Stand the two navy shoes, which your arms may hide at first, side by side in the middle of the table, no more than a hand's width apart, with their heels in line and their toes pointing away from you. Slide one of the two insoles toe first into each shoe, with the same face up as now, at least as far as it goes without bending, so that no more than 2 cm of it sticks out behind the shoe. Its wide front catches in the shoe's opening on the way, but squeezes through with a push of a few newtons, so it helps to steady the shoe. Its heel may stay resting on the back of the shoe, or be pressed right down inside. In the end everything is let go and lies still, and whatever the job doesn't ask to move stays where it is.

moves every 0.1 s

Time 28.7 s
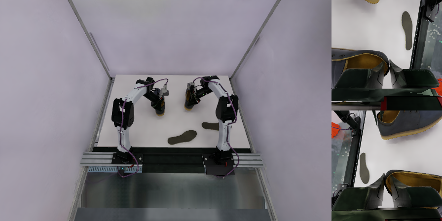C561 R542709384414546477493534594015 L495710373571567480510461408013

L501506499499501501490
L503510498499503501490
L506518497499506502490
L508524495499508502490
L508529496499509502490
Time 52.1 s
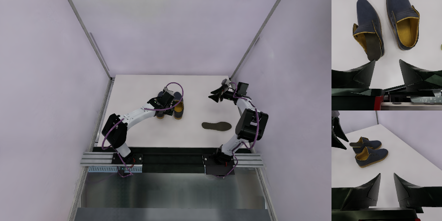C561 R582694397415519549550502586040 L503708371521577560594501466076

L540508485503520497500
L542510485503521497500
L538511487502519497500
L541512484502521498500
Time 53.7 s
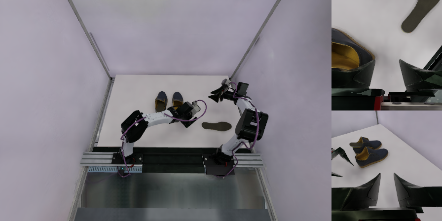C561 R582694397415519549550502586040 L543720357558575533549501413076

L553496494502524492500
L547494495502521492500
L549496494501523492500
L549499491501525492500
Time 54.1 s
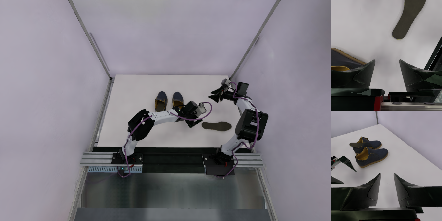C561 R582694397415519549550502586040 L555722357565572523534500406076

L544496492501522493500
L542500489501522494500
L538501487500522495500
L539500488500522495500
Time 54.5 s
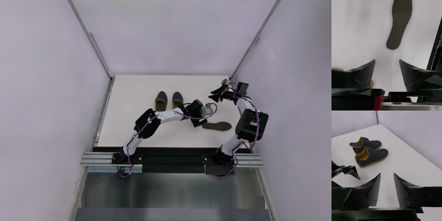C561 R582694397415519549550502586040 L566723357571569512517500401076

L529500489499517496500
L523501487499515497500
L520501487498514498500
L522499489499514497500
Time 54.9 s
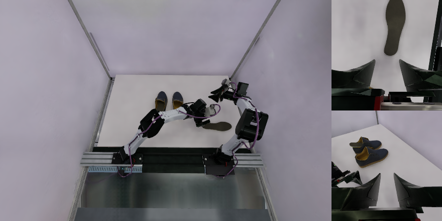C561 R582694397415519549550502586040 L572724356573568505506501400076

L520500489499513497500
L516501488498512498500
L515501488498511498500
L516499489498510498500
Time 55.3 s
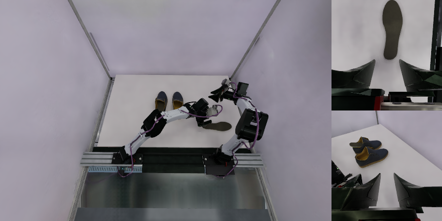C561 R582694397415519549550502586040 L576725356574567500499501400076

L515500488498510498500
L514499488498509498500
L510499488498508498500
L507499489498507498500
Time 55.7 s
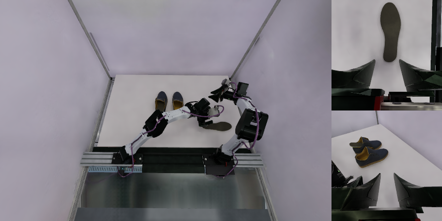C561 R582694397415519549550502586040 L578725356574567497495501400076

L506498490498506498500
L507498491498505498500
L507497491498505497500
L506498492499504498500
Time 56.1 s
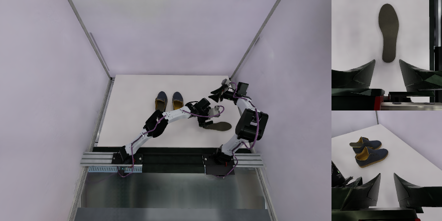C561 R582694397415519549550502586040 L579725355574567494492500400076

L504499494499503498500
L503499497
hold
L501500502
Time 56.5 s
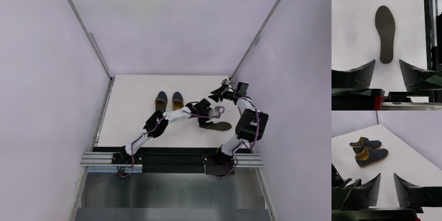C561 R582694397415519549550502586040 L580725353575566491490498401076

L501499503
L501499503
L501499503
L501499503
L501499502
L500500502
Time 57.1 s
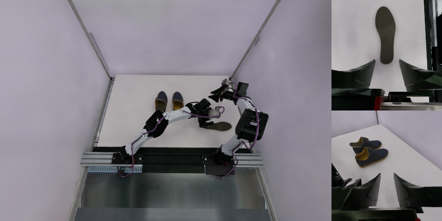C561 R582694397415519549550502586040 L580725353575566492490499401076

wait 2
L499501501
L498502501
L498502500
L499504500
L501507500
L503515500
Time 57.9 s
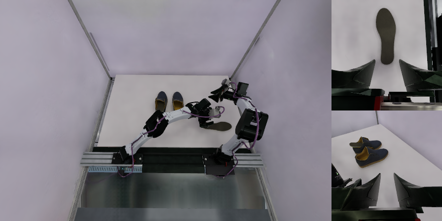C561 R582694397415519549550502586040 L581725353576565492490500401076

L504521499
L504522499
L503521499
L502517498500500501500
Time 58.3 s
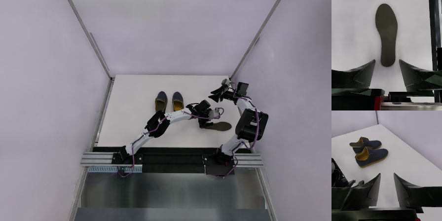C561 R582694397415519549550502586040 L582730354576565492490500401076

L501515498
L500516497
L499518496
L498519496
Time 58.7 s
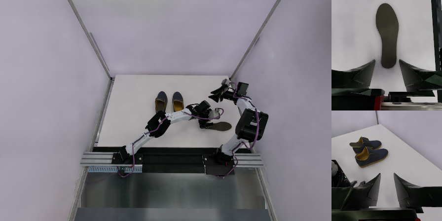C561 R582694397415519549550502586040 L582732354576564492490500401076

L498519496
L498516496
L498513496
L498510495
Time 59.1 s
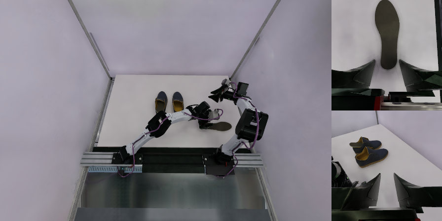C561 R582694397415519549550502586040 L583734354576564492490500401076

L497509496
L497510495
L497509496
L499505497
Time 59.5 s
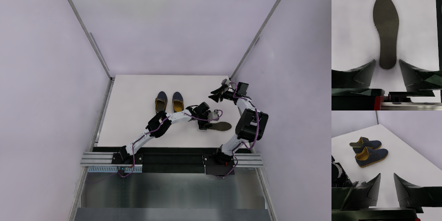C561 R582694397415519549550502586040 L582736353575565491489499401076

L500502499
hold
hold
hold
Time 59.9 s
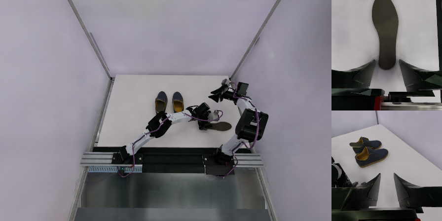C561 R582694397415519549550502586040 L582736353575566492489499401076

L499500501500500500460
L500500501500500500460
L500500500500500500460
L500500500500500500460
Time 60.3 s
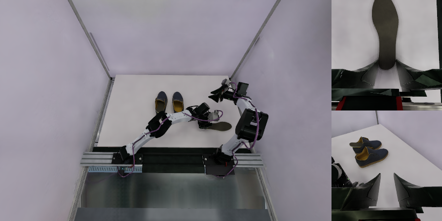C561 R582694397415519549550502586040 L582736353575566492490499401054

L500500500500500500460
L500500500500500500460
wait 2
L500493500
L500486500
L499469500
L497452500500498500490
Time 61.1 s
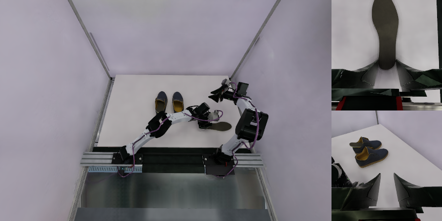C561 R582694397415519549550502586040 L581736353574567491490499401054

L489443498499492501490
L482437496498486501490
L473435493497479502490
L469437491497475502490
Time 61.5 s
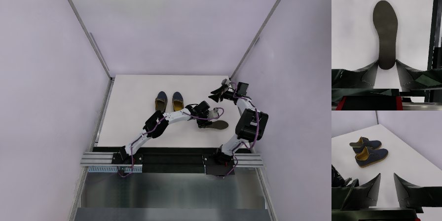C561 R582694397415519549550502586040 L576727352571570498502496400054

L467444491497472502490
L466453492496471503490
L464459493496470503490
L463460494496469503490
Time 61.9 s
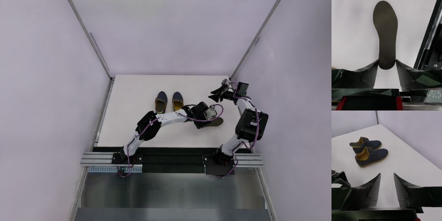C561 R582694397415519549550502586040 L566719348566574513527494404054

L461459494496468503490
L461457494496468503490
L461457493496469503490
L458460492496469504490
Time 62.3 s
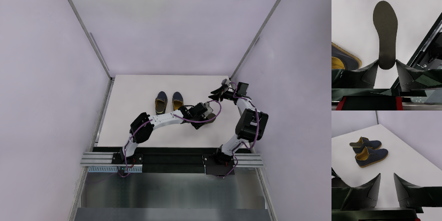C561 R582694397415519549550502586040 L557711346557578527552492415054

L456464492496468505490
L453466491495468506490
L452467491495468506490
L451466491496468506490
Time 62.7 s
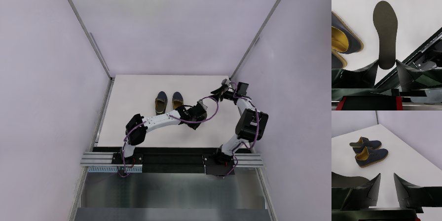C561 R582694397415519549550502586040 L547706343542583536573492432054

L452462491497468505490
L454458491498468504490
L456455493499469503490
L459456494499471503490
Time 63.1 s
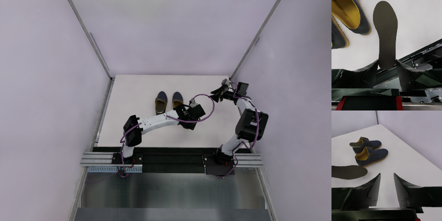C561 R582694397415519549550502586040 L537700339526587541589495454054

L462461495500475503490
L465466495500479503490
L468470495501483502490
L471471496501486502490
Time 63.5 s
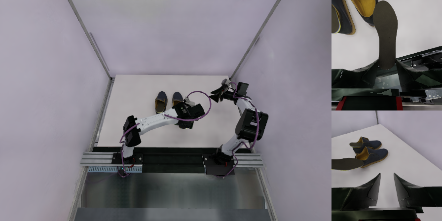C561 R582694397415519549550502586040 L530697338515590542596498471054

L475470498502488501490
L478469499503489500490
L480472499504491500490
L480474499503491500490
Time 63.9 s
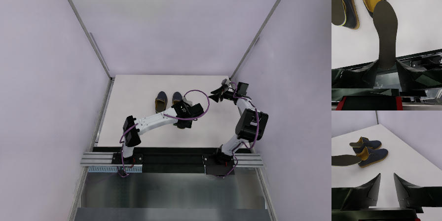C561 R582694397415519549550502586040 L527695337510590542598499479054

L480473499503491500490
L482473500504492499490
L484474501504494499490
L485477501504496500490
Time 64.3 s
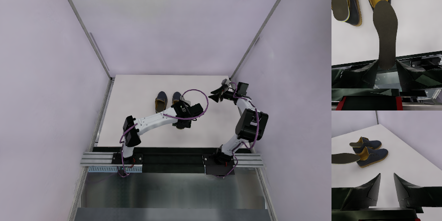C561 R582694397415519549550502586040 L525694336507591542599500484054

L486477501504497499490
L488477502504498499490
L488477502505498499490
L490478502504498499490
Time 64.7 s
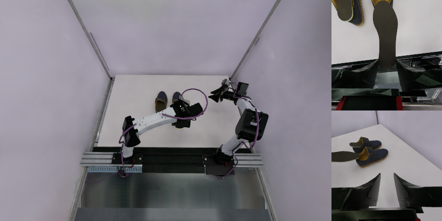C561 R582694397415519549550502586040 L524691336506590543599500485054

L492484501503499499490
L496493500
L498503500
L501506499
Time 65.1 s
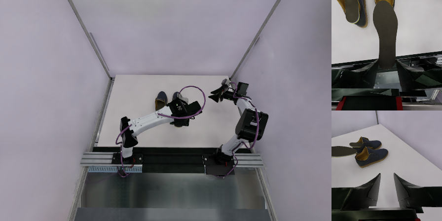C561 R582694397415519549550502586040 L522686337507589546599499486054

L502506500
L502506500
L502506500
L502506500
L502506500
L502506500
L502506500
L502505500
L501504500
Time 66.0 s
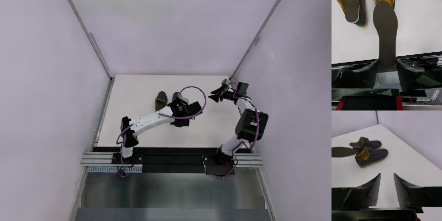C561 R582694397415519549550502586040 L522687337506589546599500486054

L501502500
hold
hold
L501504504
L501507508
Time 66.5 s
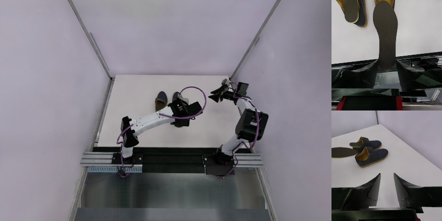C561 R582694397415519549550502586040 L522688337506589545599500486054

L500514521498500500490
L501519531
L501516530
L502519532498500499490
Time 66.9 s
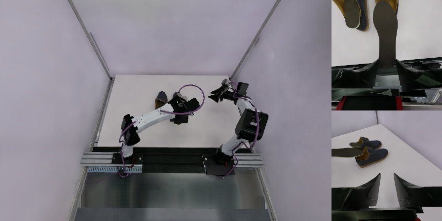C561 R582694397415519549550502586040 L521693345504589545599501488054

L505518531498502498490
L505518531498502498490
L504521536
L504523539
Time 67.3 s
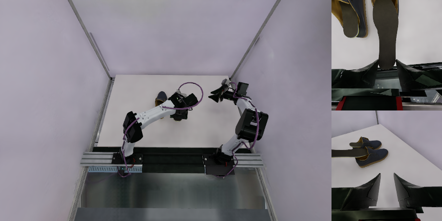C561 R582694397415519549550502586040 L522699354505590543599500487054

L503520535
L503522537502501499490
L503523538504501499490
L503519534505501498490
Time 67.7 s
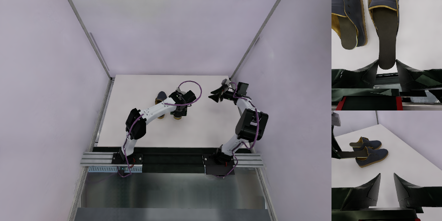C561 R582694397415519549550502586040 L523706363506590544599500487054

L503518535507501498490
L504515533508500498490
L504511531508500499490
L502507526507499499490
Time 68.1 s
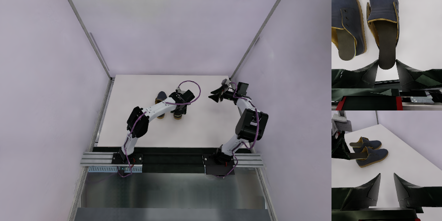C561 R582694397415519549550502586040 L524712370507588547599500486054

L501505524507499499490
L500503522507499499490
L500502522506499499490
L500503521506499499490
